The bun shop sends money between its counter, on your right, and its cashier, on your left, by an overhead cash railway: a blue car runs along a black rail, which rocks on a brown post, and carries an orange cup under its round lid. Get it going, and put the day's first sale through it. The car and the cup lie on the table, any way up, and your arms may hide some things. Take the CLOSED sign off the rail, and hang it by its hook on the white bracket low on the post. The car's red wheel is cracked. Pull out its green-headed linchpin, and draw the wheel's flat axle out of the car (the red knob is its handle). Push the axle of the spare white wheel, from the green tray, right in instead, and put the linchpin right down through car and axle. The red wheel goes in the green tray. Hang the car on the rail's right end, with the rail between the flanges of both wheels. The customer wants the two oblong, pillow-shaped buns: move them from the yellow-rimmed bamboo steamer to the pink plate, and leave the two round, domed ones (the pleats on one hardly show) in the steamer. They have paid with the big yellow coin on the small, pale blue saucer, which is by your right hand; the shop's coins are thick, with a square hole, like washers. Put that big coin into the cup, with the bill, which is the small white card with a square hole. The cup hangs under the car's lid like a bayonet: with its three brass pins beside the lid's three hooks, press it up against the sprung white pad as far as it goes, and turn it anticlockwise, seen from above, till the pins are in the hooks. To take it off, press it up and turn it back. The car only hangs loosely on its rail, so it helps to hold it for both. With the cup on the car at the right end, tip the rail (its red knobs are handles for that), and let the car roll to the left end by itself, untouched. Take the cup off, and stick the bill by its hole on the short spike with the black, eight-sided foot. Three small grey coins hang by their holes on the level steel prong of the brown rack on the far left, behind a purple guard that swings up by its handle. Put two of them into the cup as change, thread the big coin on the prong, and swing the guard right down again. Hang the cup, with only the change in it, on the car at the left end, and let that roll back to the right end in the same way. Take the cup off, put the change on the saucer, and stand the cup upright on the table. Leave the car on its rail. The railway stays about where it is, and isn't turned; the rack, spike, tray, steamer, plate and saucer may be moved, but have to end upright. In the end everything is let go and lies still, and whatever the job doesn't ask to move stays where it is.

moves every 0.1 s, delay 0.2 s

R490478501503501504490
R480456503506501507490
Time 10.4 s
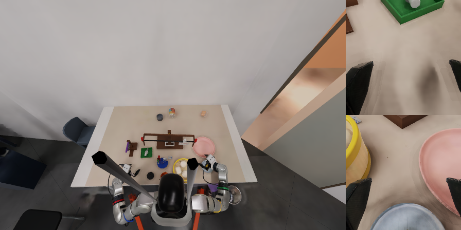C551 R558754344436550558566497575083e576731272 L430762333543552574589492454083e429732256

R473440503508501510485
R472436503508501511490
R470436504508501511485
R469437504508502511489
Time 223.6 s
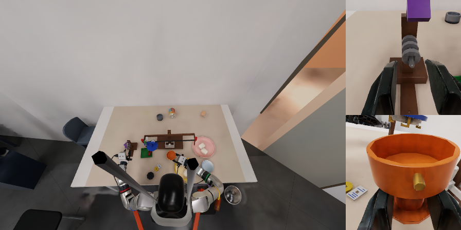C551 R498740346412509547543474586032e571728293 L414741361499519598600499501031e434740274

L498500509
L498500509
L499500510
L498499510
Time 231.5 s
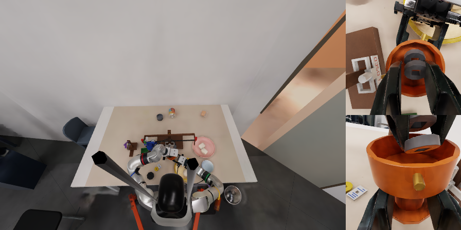C551 R498740346412509547543474586032e571728293 L503730342546588515483525405021e444698315

L500504499499500500508
L500504499499501500506
L500503499
L500503499
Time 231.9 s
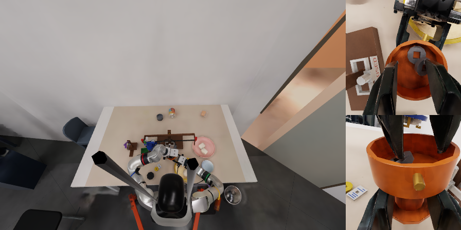C551 R498740346412509547543474586032e571728293 L503730342546588515484525405029e444699315

L499502499
L499502499
hold
hold
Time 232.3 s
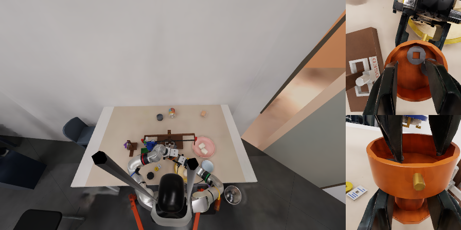C551 R498740346412509547543474586032e571728293 L503731342546588514483525405029e444699315

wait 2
L493483495500498501500
L486466489500497502500
L476477484498491504500
L472500480495486506500
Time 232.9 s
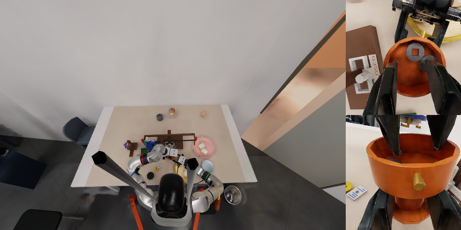C551 R498740346412509547543474586032e571728293 L500726342544588516485525404029e443697314

L469518480493482508506
L469521482494481509506
L470526484493483508507
L471529486492486508500
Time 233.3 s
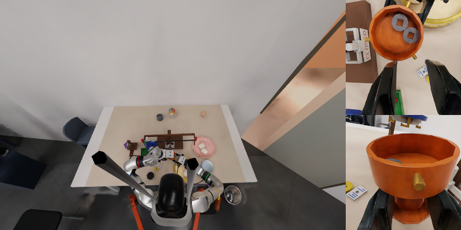C551 R498740346412509547543474586032e571728293 L490728336533593518500519402034e439694311

L476527489493489506500
L478528492493491506500
L479532493493491506500
L480532494493492506500
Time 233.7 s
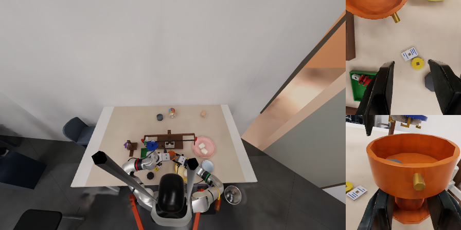C551 R498740346412509547543474586032e571728293 L481738331522596514514511402037e436698309

L486523496495494504500e495504496
L488519498496495504506e496500496
L490519494494496503506
L491518495495497503500
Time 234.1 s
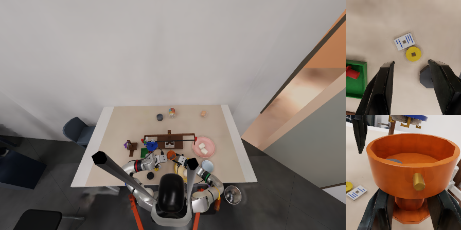C551 R498740346412509547543474586032e571728293 L475747330516598510522506403039e434702307

L491516495496497502500
L493513497497497502500
L494510498497497501500
L495508499498498502500
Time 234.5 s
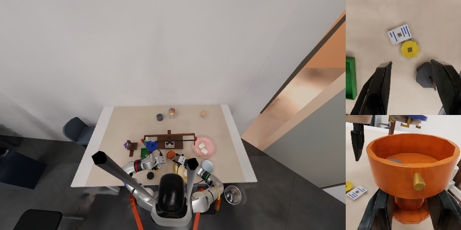C551 R498740346412509547543474586032e571728293 L472752329513599505525502403042e433703307

L495509498498498502500
L495509498498498502500e499495499
L495509498498498501500e498493498
L497506496497499500500
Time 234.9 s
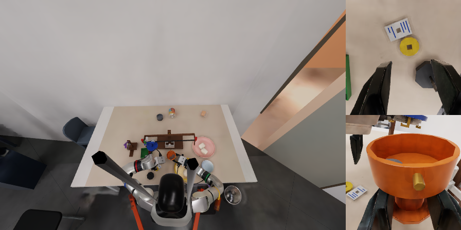C551 R498740346412509547543474586032e571728293 L470755329510599505528502404042e433703306

L500505496
L500501498
hold
hold
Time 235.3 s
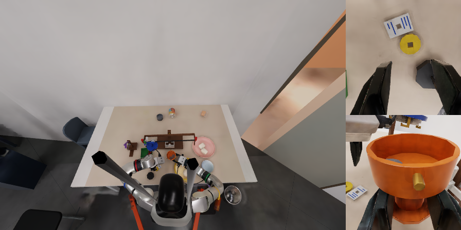C551 R498740346412509547543474586032e571728293 L469756329510599503528500404042e432702306

L501507499500508500500
L502514500501516500500
L502519503503520500500
L503519502503519500500
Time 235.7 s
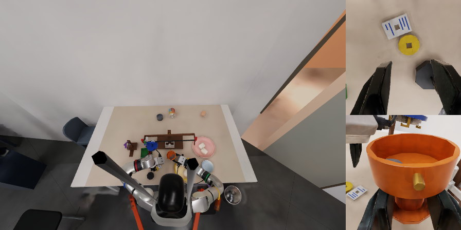C551 R498740346412509547543474586032e571728293 L469758329511599502522500402042e432702306

L502514501502515500500
L500513500501508501500
L500511500
L500511500
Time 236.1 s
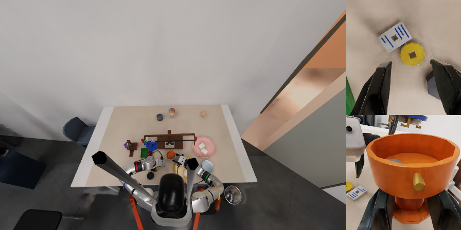C551 R498740346412509547543474586032e571728293 L471763329512599503503503400042e432702305

L501510501
L501510500
L501509500
L500507500
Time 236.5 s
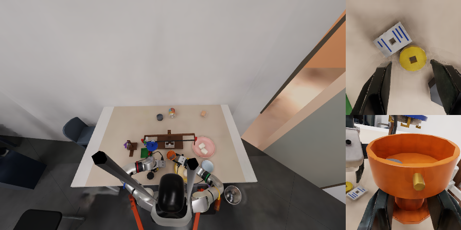C551 R498740346412509547543474586032e571728293 L471766329511599503503502400042e432704306

L500504500500500500460
L500502500500500500460
L500502499500500500470
L500502499500501500470
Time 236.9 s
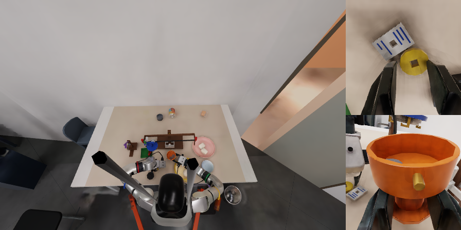C551 R498740346412509547543474586032e571728293 L471768329511599503504503400031e433705306

L500501499500501500470
hold
hold
hold
hold
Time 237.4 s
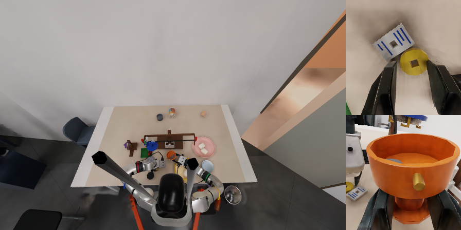C551 R498740346412509547543474586032e571728293 L471768329512599503503503400031e432704305

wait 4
L497487500501499499490
L494472501502497498490
L490471504506493493490
L489479506510491489490
L486487508513489487490
L488487511514490486490
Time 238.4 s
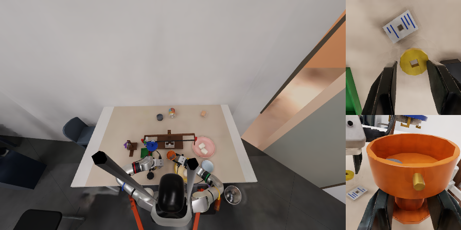C551 R498740346412509547543474586032e571728293 L466761330516598510512508401031e428701299

L488487512515489486490
L489486513515490485490
L486486513515489486490
L485486514515488486490
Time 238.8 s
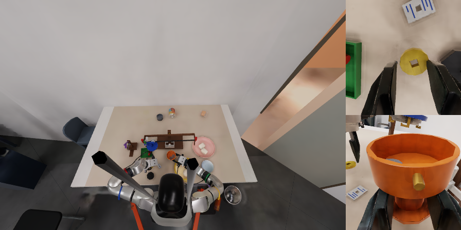C551 R498740346412509547543474586032e571728293 L459759333527592528528520406031e422697287

L485487514516488485490
L483489512515488485490
L482489512515488486490
L481488512515487486490
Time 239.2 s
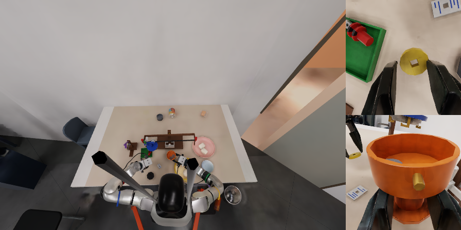C551 R498740346412509547543474586032e571728293 L453756336535581547544530416031e421692280

L480488512514486486490
L478488511514486486490
L476489511514486487490
L475489510514486487490
